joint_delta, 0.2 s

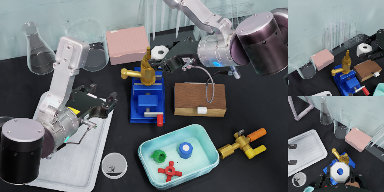R joints 55 35 -45 -93 59 63 0, 566 -50 244, 54 50 -68, 67 -74 -1, 39. L joints -86 54 103 -110 -92 14 22, 513 85 209, 69 -48 -55, -57 -82 0, 40. Camera 98 59 852, 52 -8 -85, -15 -99 0

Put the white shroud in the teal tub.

R470523499455556498422486 L497457492531480512514501
